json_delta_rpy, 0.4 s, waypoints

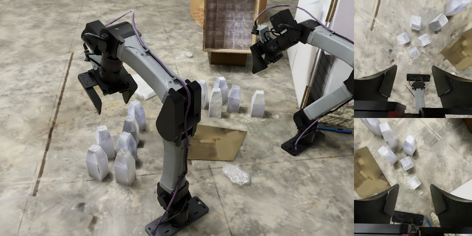R 256 -290 235, 72 9 -69, 18 -98 5, 78. L 271 355 299, 45 2 -89, 3 -100 0, 87. Camera -499 677 836, 65 -48 -59, -59 -81 0

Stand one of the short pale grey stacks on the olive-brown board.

{"right": {"position": {"x": -32.7, "y": -23.6, "z": -60.0}, "rotation": {"roll": -1.8, "pitch": 17.0, "yaw": 28.4}}}
